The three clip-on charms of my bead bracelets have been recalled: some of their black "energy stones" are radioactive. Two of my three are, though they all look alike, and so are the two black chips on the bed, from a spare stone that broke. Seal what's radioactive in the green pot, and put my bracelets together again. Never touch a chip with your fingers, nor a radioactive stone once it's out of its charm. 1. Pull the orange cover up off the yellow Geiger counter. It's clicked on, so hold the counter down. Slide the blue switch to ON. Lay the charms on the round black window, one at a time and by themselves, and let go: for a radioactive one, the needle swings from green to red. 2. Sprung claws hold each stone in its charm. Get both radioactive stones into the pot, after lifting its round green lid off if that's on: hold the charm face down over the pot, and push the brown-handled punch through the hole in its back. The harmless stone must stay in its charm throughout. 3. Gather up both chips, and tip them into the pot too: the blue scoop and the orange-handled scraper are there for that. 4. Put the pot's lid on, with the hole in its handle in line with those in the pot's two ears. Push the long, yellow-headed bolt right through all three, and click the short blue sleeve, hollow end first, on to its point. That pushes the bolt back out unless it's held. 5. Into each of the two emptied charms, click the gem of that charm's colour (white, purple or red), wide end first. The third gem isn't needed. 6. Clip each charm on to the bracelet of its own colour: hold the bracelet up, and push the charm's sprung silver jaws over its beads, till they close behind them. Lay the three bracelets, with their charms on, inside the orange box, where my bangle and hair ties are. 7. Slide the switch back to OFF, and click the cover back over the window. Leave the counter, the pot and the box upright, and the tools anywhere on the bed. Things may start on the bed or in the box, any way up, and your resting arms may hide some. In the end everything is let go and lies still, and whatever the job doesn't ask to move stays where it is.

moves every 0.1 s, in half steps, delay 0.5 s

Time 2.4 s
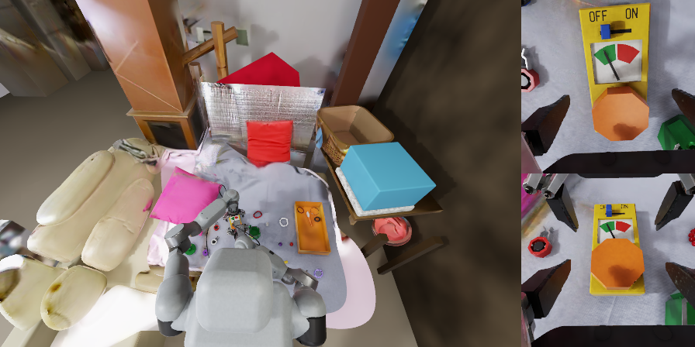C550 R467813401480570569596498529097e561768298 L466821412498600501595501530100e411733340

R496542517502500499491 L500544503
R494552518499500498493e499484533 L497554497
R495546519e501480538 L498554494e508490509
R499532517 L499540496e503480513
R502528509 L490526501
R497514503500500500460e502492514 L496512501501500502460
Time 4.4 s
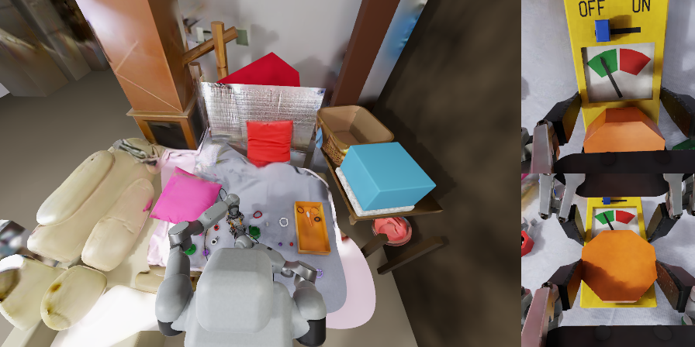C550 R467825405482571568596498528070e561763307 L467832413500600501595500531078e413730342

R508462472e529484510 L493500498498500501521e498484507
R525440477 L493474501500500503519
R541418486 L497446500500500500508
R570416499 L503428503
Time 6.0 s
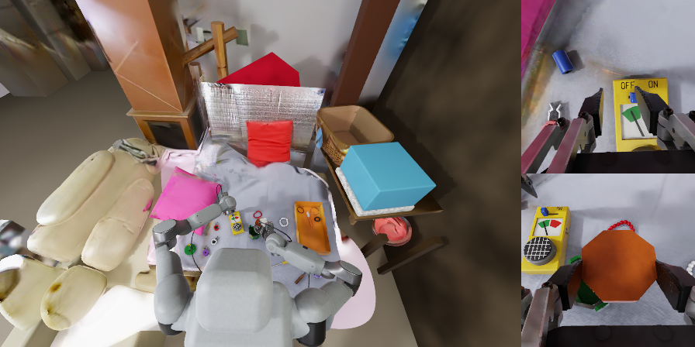C550 R513803398481570569596498529070e605740298 L454817427488593534595500532020e399721340

R540572495
R519568497
R505568496
R499552496
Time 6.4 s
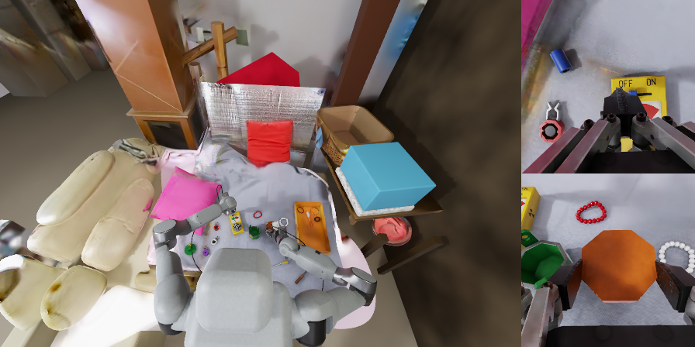C550 R528814398480569569596498530070e613735290 L454817427488593534595500531000e399721340

R502536496e486522493
R499516498500500500518e492514494
R499508498500500500518
R498500501500500500516
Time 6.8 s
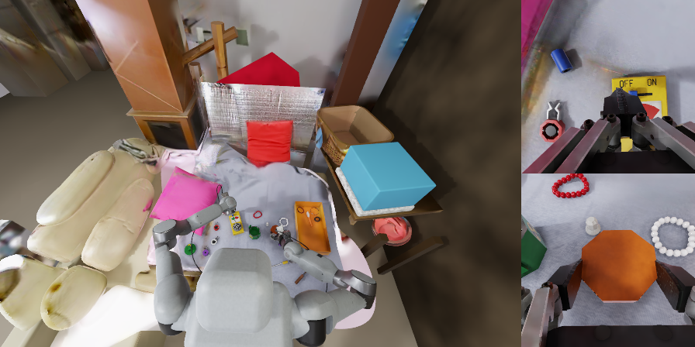C550 R534828397481569569596497529070e612737289 L454817427488593534595501531000e399721340

R497500503500500500506
R496500501
hold
hold
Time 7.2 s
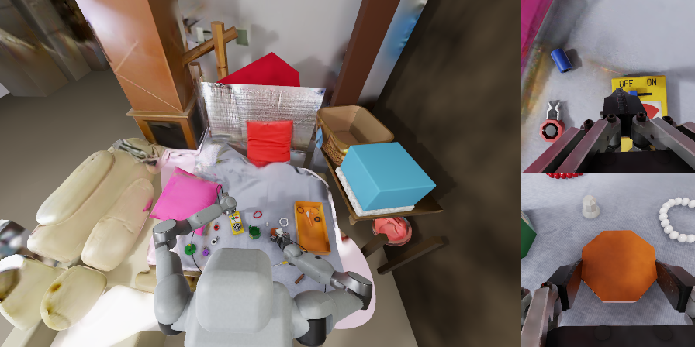C550 R534832397481570569596497529082e610740288 L454817427488593534595501531000e399721340

hold
hold
hold
hold
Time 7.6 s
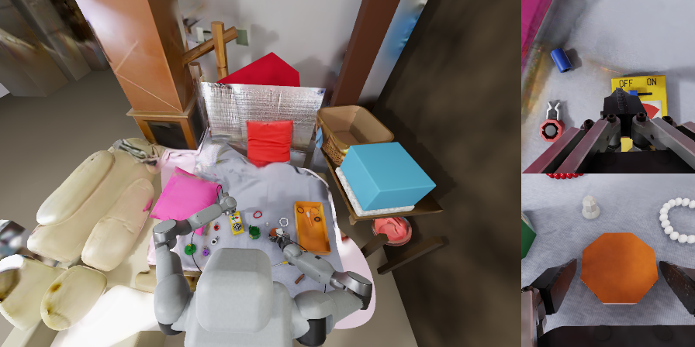C550 R533832397481570569596497529087e610740288 L454817427488593534595501531000e399722340

L504528499
L509556498500502500500
L503554495
L495534497
L506512508
L522504510
L529502510
L527500511
L519498510
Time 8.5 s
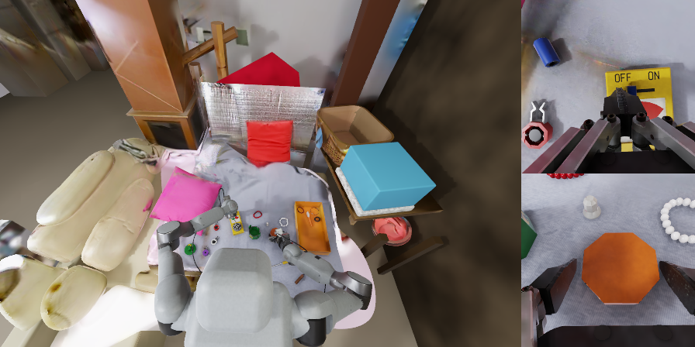C550 R533832397481570569596497529087e610740288 L456826426489593534595500530000e402725341

L512498508e513510500
L502498506e505510496
hold
hold
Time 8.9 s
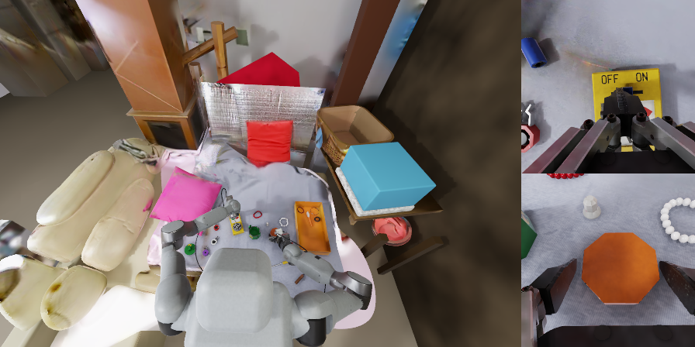C550 R533832397481570569596497529087e610740288 L461827427489594534595500530000e406726342

hold
hold
R502484493 L493476501
R504470489 L487452497
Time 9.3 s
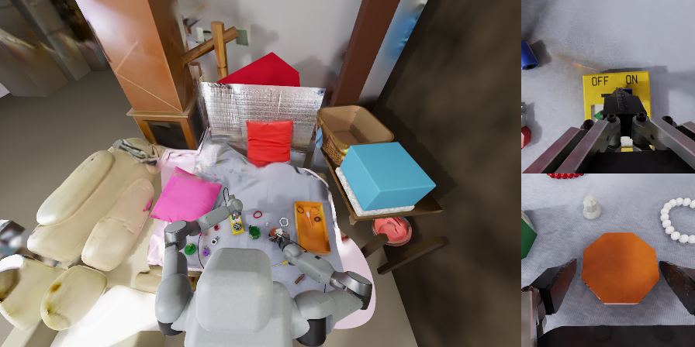C550 R533832397481570569596497529087e610740288 L463826429489593534595500531000e408727342

R504460486 L464448478499504498540
R504460486 L444458455496508498540
R501474492 L422480435494510500540
R499488498 L422490429495510497529e407490439
L420504426493510498517e413492434
L421512425492510496509
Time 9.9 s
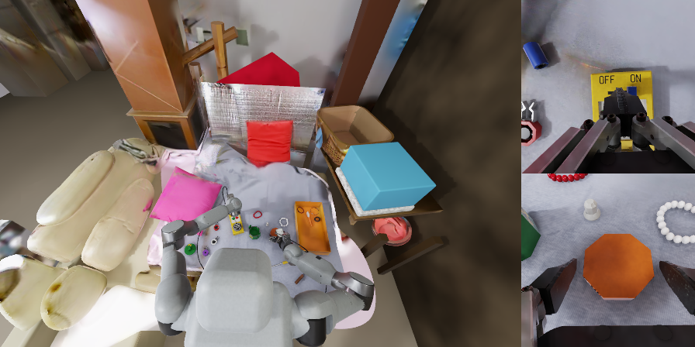C550 R534828395481570569596497529087e612738287 L460820427490594533596500530006e402725340

L436518439495510497500
L446524451496506498500
L477518470
L494506487
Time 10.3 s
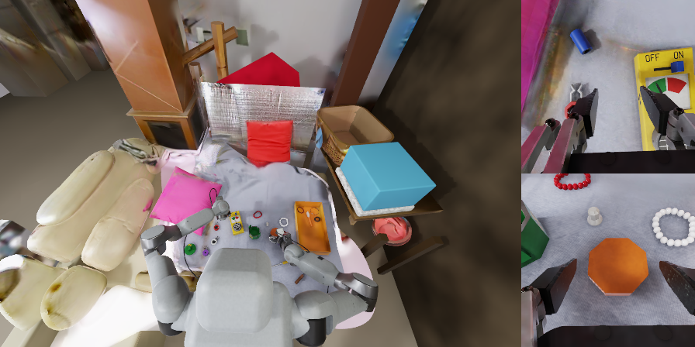C550 R534825394481570569596497529087e614736286 L442818413492595530597501524050e385721331

hold
hold
hold
hold
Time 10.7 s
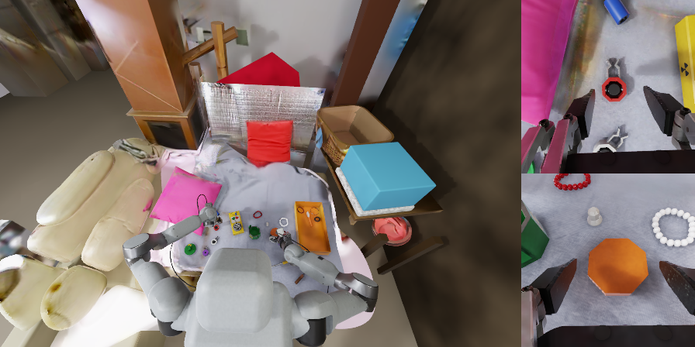C550 R534825394481570569596497529087e614736286 L431822404494596527598500520052e376719322

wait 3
L498524504500502500500
L499546508
L496558501
L496554501
L494540502
L496530501
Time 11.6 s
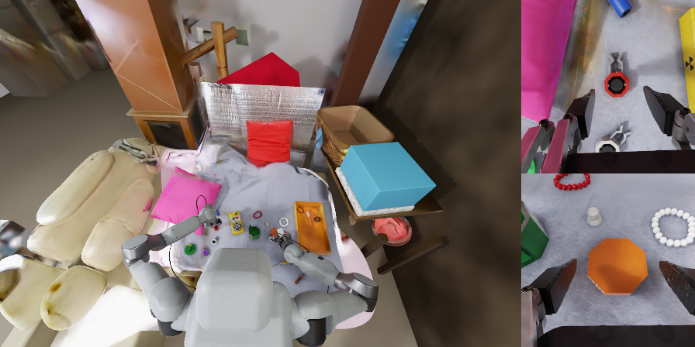C550 R534825394481570569596497529087e614736286 L432822405495596528598499518052e376720322

L497516500500500503460
L499508498498500501460
L500502500500500500460
L497502500500500500466
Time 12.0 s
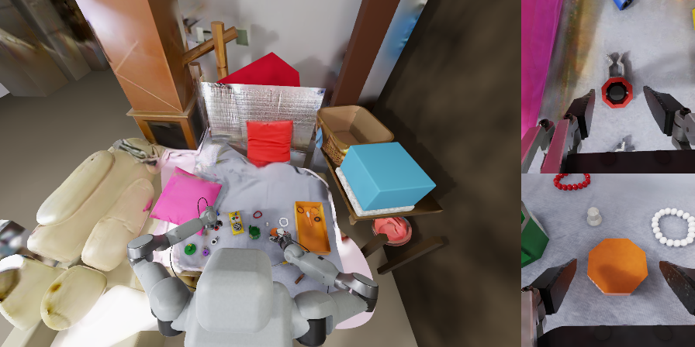C550 R534825394481570569596497529087e614736286 L432832405495596527598500518052e378723323

L499502498500500500466
L499502498500498500466
L499474498
L499446498
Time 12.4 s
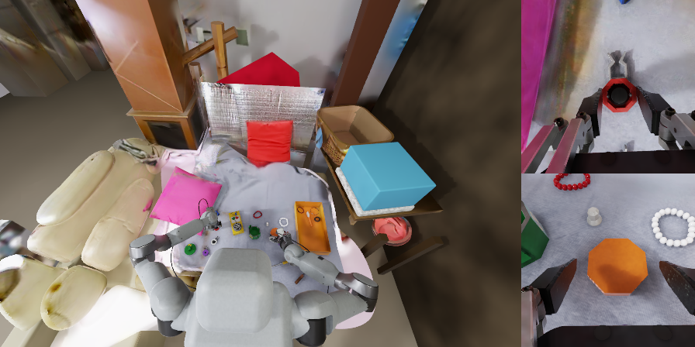C550 R534825394481570569596497529087e614736286 L432833405495596527598500518035e379724323

L529436504500482500490e504484515
L561442504502462499490e531504531
L592454498502454499490
L594460497502448499490
L595468495502446499490
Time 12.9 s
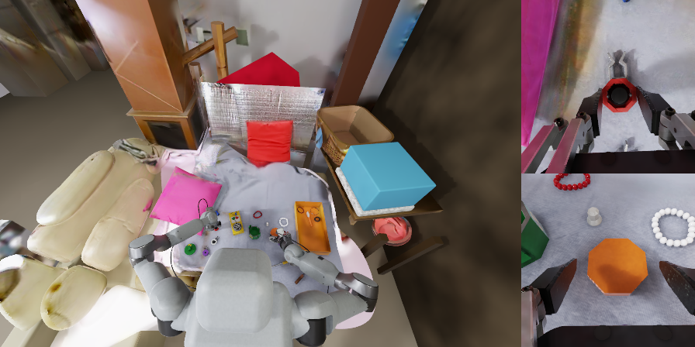C550 R534825394481570569596497529087e614736286 L431829404494596526598501519035e380723324

L591472496500444500490
L587480498499446498490
L585484499500446497490e591496552
L567496499500454500490e577484545
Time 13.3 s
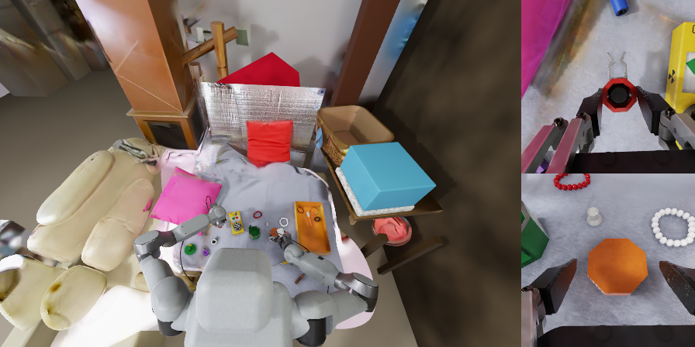C550 R534825394481570569596497529087e614736286 L445820404485596523586501550035e387725330

L552502503500464503490
L524506501498480501490
L503504503
L494502502
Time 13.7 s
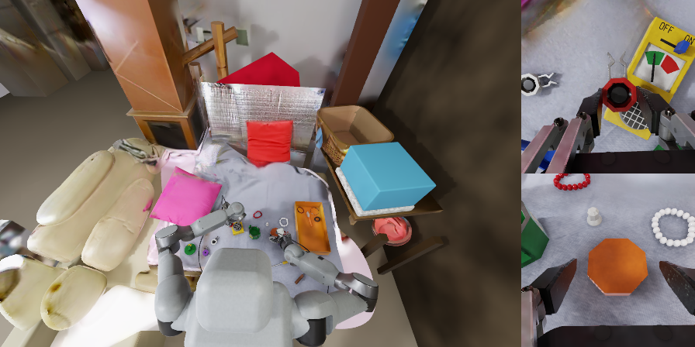C550 R534825394481570569596497529087e614736286 L463815403479596516559500581035e404728339

hold
hold
hold
L499514498501502502490
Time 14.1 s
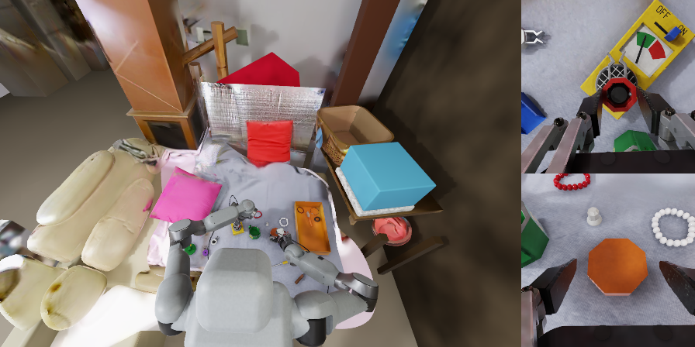C550 R534825394481570569596497529087e614736286 L470816404476596512546500589035e413727344

L500530500503504503490
L500532497
L499526496e505486509
L499512498500500500524e502480512
L494500505501500502524
L500500503500500500521
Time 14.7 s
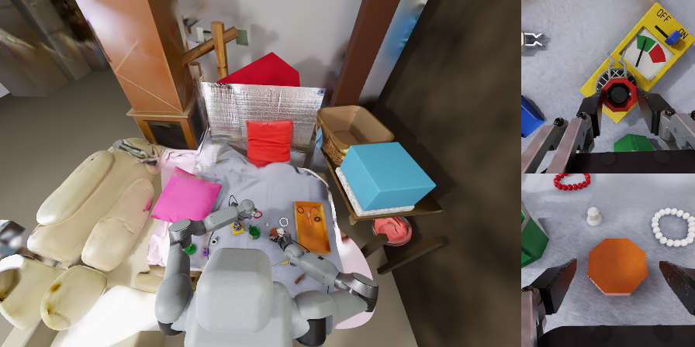C550 R534825394481570569596497529087e614736286 L469818404475596514547500588035e414727345

L498500501500500500509
hold
hold
hold
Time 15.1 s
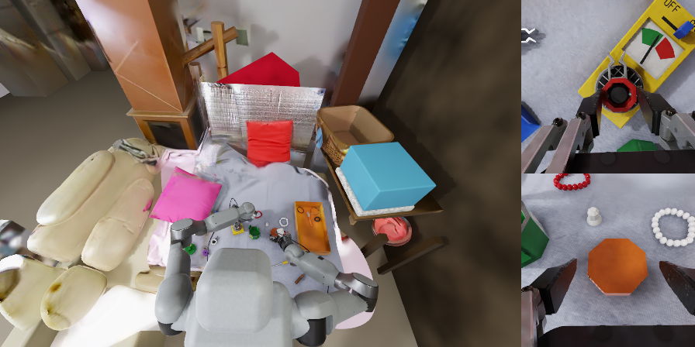C550 R534825394481570569596497529087e614736286 L470821403475596513547500588049e414726345

hold
hold
hold
hold
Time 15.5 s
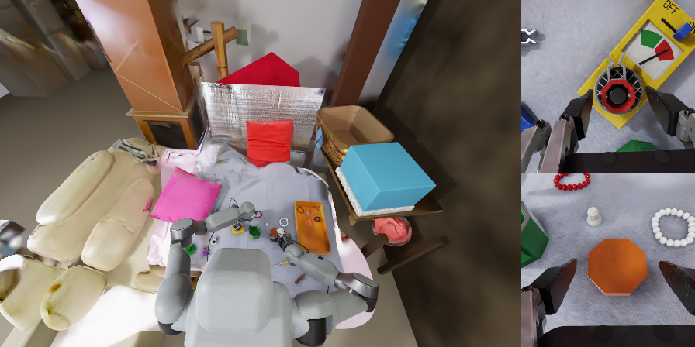C550 R534825394481570569596497529087e614736286 L469821404475596513547500588056e414726345

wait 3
L500504500500500500490
L500508500500500500490
L502506499500500500460
L500506497498500501460
L500504497498500501460
L499502498500500500465
L499502498500500500465
L500502497500500500465
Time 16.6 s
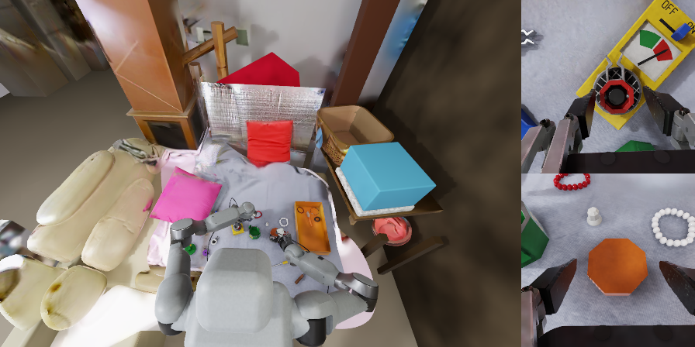C550 R534825394481570569596497529087e614736286 L469822404475596513547500588041e414726345

L500474497
L500446497
L485452507500524500490e465458506
L470474514500546500490e444460495
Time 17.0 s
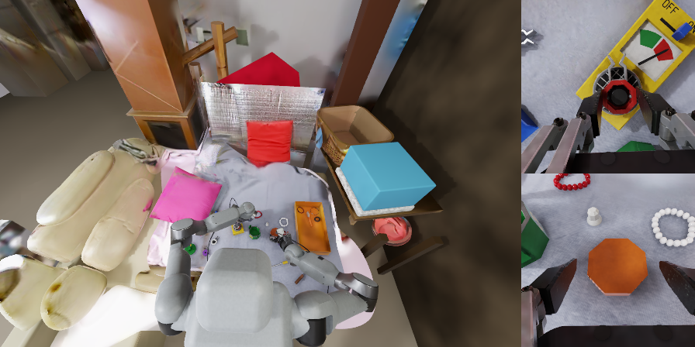C550 R534825394481570569596497529087e614736286 L470822404475596513548500588036e414726345

L451496513501556502490
L452502509500560500490
L454506507500560500490
L454508510501560502490
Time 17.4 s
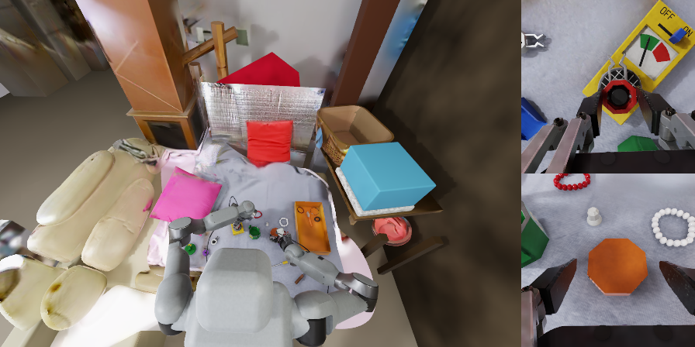C550 R534825394481570569596497529087e614736286 L469815404477596515554500584036e410722345

L452512509501558502490
L452514509498558501490
L448516510498560501490
L448516513500558500490
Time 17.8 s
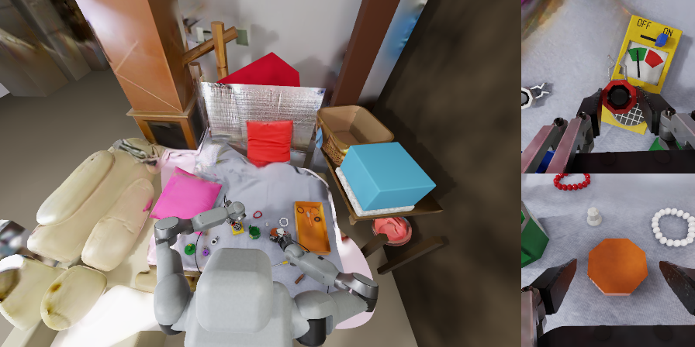C550 R534825394481570569596497529087e614736286 L460815407485596524584500554036e397716342

L445522509500556503490
L447526511500556503490
L452528511498548501490
L452530511498538501490
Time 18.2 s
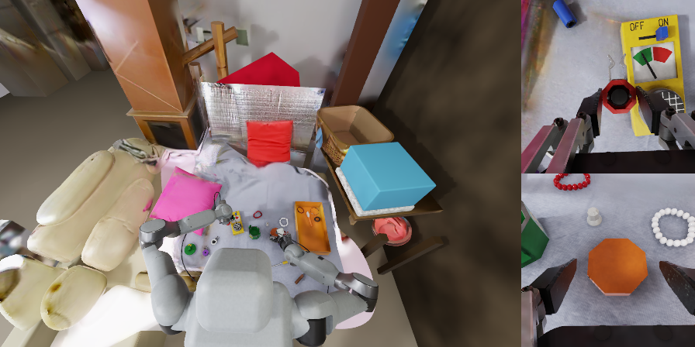C550 R534825394481570569596497529087e614736286 L452818409497596528599500511036e386711336

L471544509501520502490
L484558503e524496522
L497552497e528492527
L494534500
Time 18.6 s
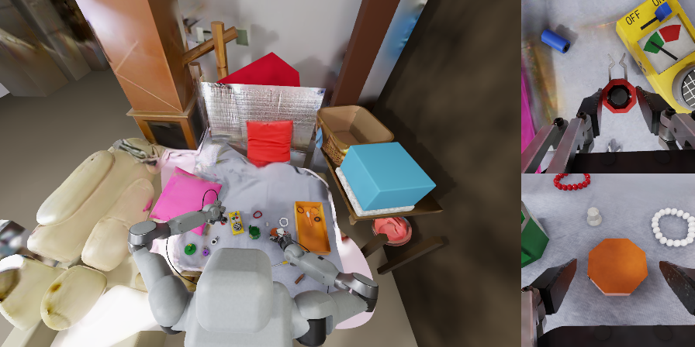C550 R534825394481570569596497529087e614736286 L443822410509596527595500470036e381707333

L491512508501500502520
L498504504500500500520
L498502501500500500517
L498502501500500500507
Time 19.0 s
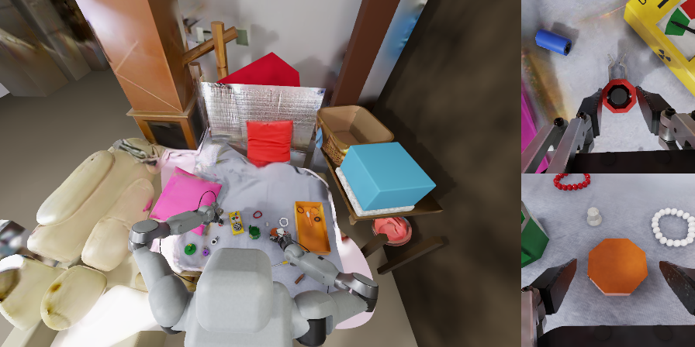C550 R534825394481570569596497529087e614736286 L440832410511596526592500461036e382706334

hold
hold
hold
hold
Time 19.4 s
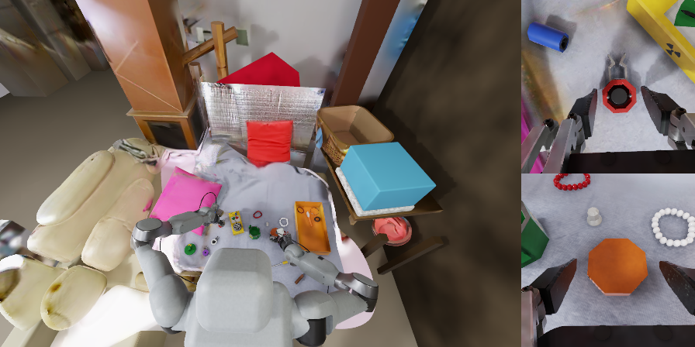C550 R534825394481570569596497529087e614736286 L439833411511596527592500461051e383706335

hold
hold
hold
L499468496
L498436491
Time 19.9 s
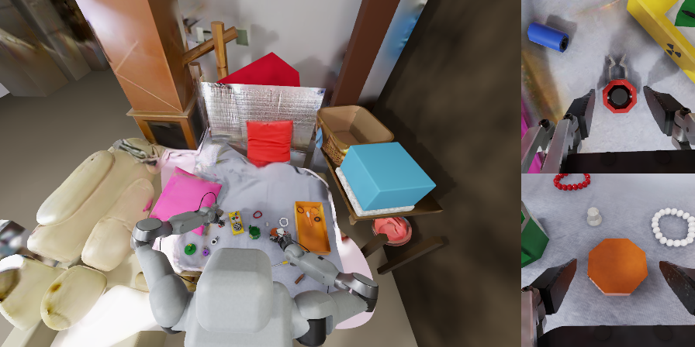C550 R534825394481570569596497529087e614736286 L439833411511596527592500461052e383705335

L493442467502504499500
L491470440502510499500e463456471
L482490410498512501500e459458464
L481488403498514501500
L480486405498514501500
L483486402497514500500
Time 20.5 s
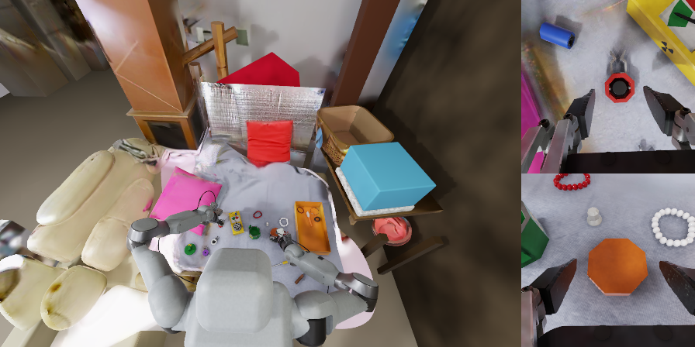C550 R534825394481570569596497529087e614736286 L438825409511596527592501460052e379702332

L489486418499512498500
L490490430499510498500
L498494463e490480485
L503496487e501484502
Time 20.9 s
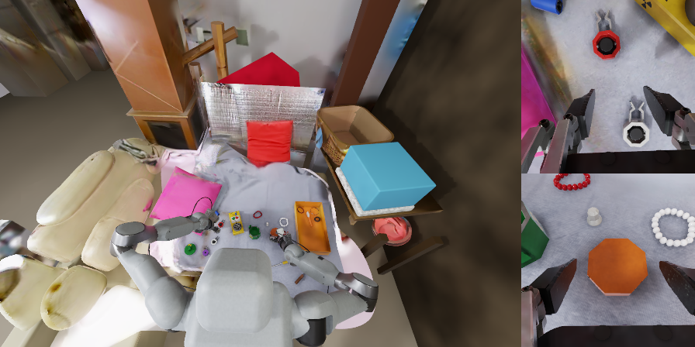C550 R534825394481570569596497529087e614736286 L433823391512596525588502452052e370695324

L503494503
L503496500
L504498499
hold
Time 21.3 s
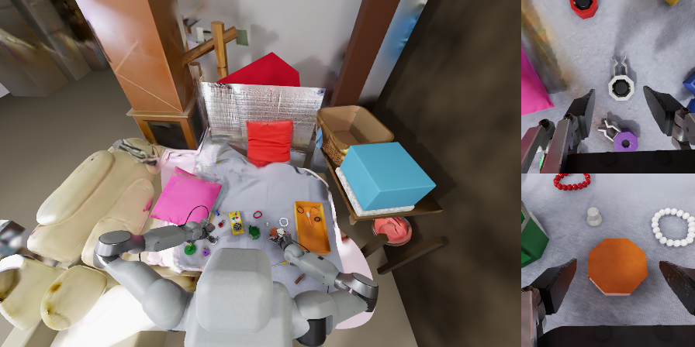C550 R534825394481570569596497529087e614736286 L430822377514596523585501447052e364692316

hold
hold
L503524503
L505546503
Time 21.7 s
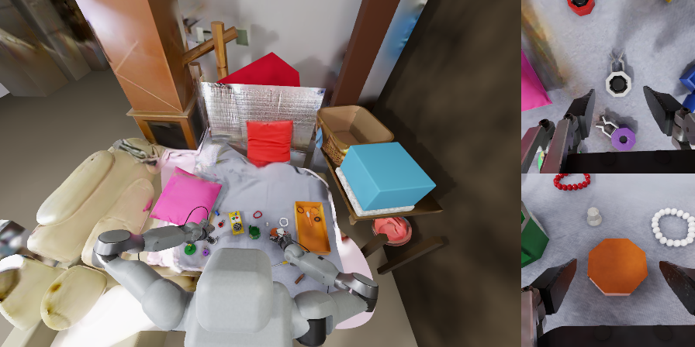C550 R534825394481570569596497529087e614736286 L430821377514596523584501446052e365691316

L500556500
L498554501
L498540504e520508527
L497528503e516502523
L494514502498502501460
L495504504500500500460
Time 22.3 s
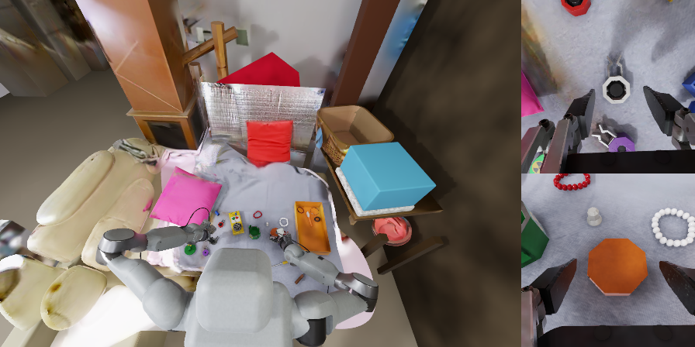C550 R534825394481570569596497529087e614736286 L432828378514596524584501446052e367693319

L497500503500500500460
L498500501500500500465
L498500501500500500465
L497500503501500502466
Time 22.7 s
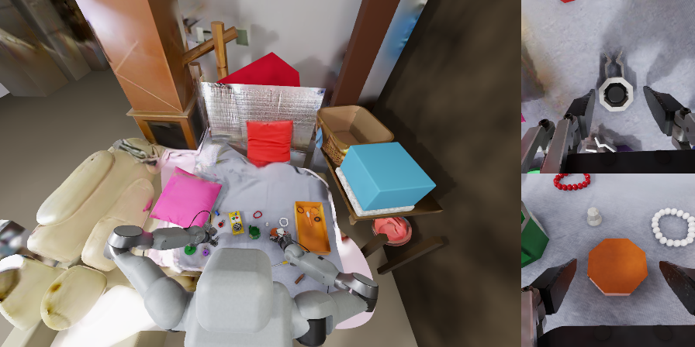C550 R534825394481570569596497529087e614736286 L432834378515596523584500446044e370695323

L496472501
L497444500
L521442516502476499490
L542454528502454499490
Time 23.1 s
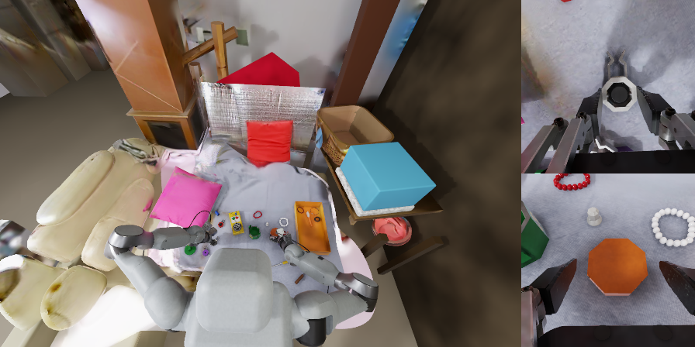C550 R534825394481570569596497529087e614736286 L432834378514596523584500446036e370695323

L557466530502446499490
L560472531502444499490
L560476531500444500490
L558478532500444500490
L555482537502442499490
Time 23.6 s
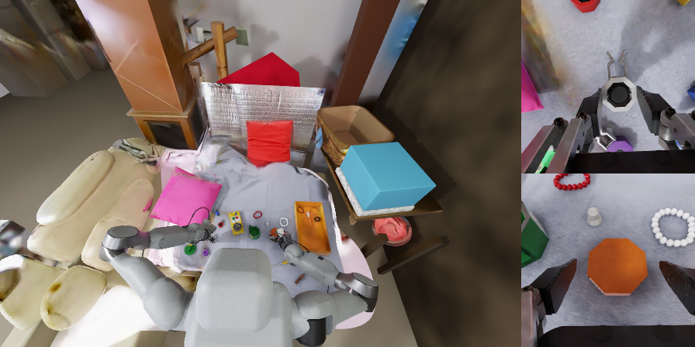C550 R534825394481570569596497529087e614736286 L434824381509596525593501462036e370693323

L552484537502440499490e555546540
L551486536502442499490e557554536
L555488535500440497490
L555490535500440500490
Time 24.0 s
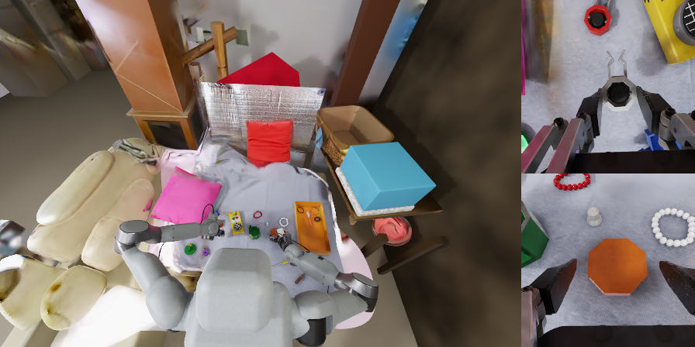C550 R534825394481570569596497529087e614736286 L445819387498596527600501504036e378698331

L553490539500440500490
L551494536502440499490e576556525
L545498535502442499490e575558518
L543508524499452498490
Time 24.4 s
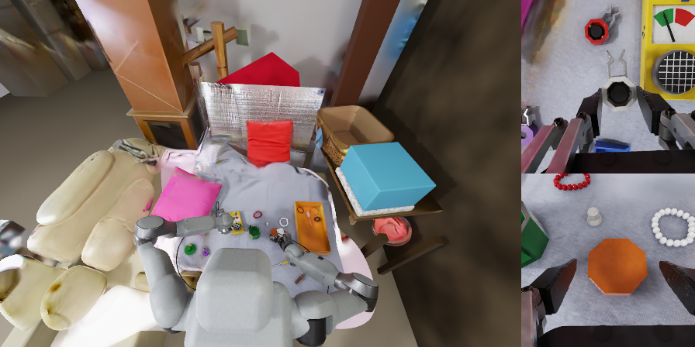C550 R534825394481570569596497529087e614736286 L455816394487596524588501547036e390706340

L532510523500460500490
L513506515500478500490
L500504506500494500490e507514496
L496502501e499512496
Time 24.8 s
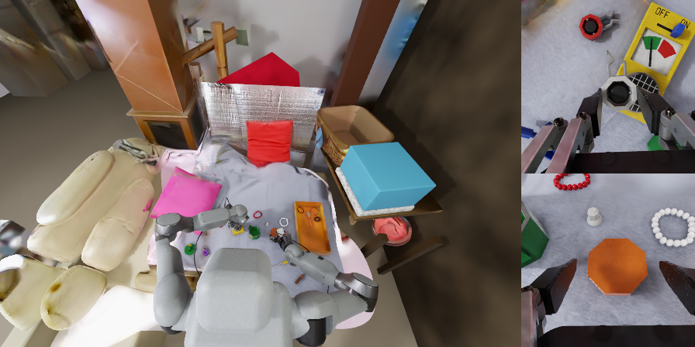C550 R534825394481570569596497529087e614736286 L466815400478596517561500579036e405713346

L499504496
L499502498
hold
hold
